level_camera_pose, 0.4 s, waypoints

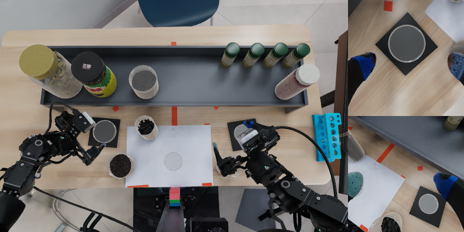R 143 635 84, -44 56 70, 84 -3 55, 94. L -260 750 102, 37 87 33, 67 -1 -74, 94. Camera 848, -1 98 20, 100 1 0
R536659271456556570584497555094 L435688275537587533567499426094

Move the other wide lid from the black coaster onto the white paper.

R552661259464550579591500542094 L433696277531591529567500426095
